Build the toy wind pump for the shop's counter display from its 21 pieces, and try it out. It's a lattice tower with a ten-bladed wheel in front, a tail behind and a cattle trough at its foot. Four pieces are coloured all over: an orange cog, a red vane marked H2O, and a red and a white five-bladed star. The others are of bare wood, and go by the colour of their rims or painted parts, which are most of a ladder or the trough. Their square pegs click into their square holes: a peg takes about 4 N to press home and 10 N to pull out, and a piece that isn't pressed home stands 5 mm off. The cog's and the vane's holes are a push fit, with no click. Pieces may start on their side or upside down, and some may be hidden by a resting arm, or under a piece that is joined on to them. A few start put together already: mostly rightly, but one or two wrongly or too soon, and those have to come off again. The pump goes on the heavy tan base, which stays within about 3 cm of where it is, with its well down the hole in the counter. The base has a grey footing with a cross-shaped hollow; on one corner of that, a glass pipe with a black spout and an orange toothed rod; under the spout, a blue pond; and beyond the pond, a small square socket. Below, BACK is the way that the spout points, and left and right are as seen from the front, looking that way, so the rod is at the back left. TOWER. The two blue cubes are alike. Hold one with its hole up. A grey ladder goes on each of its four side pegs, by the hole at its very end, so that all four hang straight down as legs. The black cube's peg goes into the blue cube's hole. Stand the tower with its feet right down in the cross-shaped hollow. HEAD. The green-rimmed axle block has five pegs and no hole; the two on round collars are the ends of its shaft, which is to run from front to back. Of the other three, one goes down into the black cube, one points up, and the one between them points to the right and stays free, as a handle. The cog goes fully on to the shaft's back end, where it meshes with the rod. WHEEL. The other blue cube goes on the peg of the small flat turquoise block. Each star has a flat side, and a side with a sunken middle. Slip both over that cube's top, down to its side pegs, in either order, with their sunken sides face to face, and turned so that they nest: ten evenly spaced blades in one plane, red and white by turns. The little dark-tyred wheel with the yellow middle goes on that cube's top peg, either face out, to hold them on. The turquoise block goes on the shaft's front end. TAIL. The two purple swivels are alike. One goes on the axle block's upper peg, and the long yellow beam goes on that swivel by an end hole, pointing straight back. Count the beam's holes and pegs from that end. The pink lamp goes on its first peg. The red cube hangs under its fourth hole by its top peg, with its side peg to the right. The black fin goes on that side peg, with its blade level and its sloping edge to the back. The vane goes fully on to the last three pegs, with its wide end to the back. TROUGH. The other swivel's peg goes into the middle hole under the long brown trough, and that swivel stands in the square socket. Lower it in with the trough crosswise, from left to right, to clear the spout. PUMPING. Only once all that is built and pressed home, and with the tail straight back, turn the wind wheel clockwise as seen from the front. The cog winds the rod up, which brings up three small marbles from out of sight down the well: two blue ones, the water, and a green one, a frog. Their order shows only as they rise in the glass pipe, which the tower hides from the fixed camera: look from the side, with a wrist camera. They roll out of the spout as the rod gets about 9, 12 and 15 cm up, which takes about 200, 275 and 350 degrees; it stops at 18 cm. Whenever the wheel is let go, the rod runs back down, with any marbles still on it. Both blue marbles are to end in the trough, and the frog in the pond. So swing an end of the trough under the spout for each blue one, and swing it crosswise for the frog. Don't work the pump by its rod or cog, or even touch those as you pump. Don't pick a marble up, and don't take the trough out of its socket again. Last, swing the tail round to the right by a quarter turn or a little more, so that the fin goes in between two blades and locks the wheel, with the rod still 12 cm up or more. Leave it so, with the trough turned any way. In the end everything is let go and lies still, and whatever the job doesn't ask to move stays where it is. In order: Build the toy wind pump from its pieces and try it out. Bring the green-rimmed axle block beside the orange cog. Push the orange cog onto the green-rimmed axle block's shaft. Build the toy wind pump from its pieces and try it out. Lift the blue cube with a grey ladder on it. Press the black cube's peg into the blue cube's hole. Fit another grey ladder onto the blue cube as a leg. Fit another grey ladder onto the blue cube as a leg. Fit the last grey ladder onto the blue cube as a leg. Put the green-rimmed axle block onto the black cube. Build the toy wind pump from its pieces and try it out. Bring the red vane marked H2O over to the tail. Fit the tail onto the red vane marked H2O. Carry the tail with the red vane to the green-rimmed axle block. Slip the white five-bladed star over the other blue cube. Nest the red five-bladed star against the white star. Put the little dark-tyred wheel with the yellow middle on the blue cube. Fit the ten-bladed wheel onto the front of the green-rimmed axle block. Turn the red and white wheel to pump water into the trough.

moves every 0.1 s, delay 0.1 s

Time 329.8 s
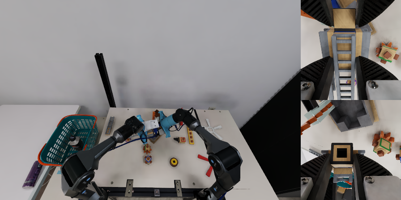C546 R513679357443580520525540412031 L499676351522590538532530410031

R504507502 L499495500
R504507502 L498494500
R504506502 L498494500
R504506502 L499495500
R504506502 L498495500
R504506502 L498494500
R504506502 L498494500
R504506502 L498494500
R503505502 L498494500
R503504502 L498493500
R503504501 L498493500
R503504501 L498493500
R503504501 L498493500
R503504501 L498493500
R503504502 L499494500501500499518
R503504502 L499494500501500499518
